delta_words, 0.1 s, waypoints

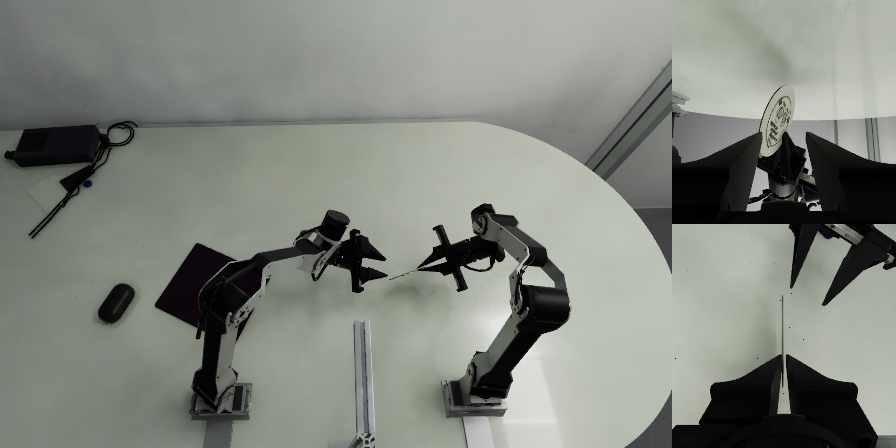R 235 898 445, -72 69 0, -33 -33 88, 3. L 134 895 445, 86 50 1, -2 1 100, 43. Camera 1004, 2 84 54, 100 -2 0

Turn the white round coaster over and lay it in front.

R down 1 tipnear 19 cw 18 close 3 L right 15 near 2 tipaway 0 close 1
